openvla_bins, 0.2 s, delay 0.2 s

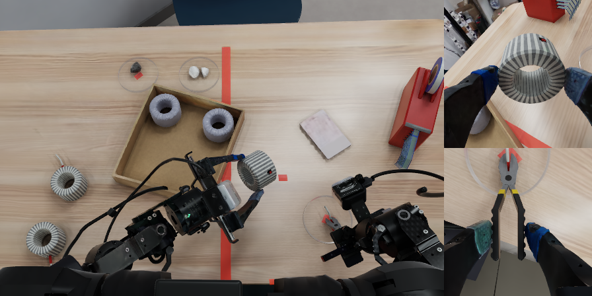R 232 164 786, -4 27 96, 91 -39 15, 31. L 48 47 764, 80 -44 40, 47 88 2, 62. Camera 865, -3 -39 -92

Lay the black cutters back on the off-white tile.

130 128 123 130 129 129 126 132 130 129 156 127 132 127
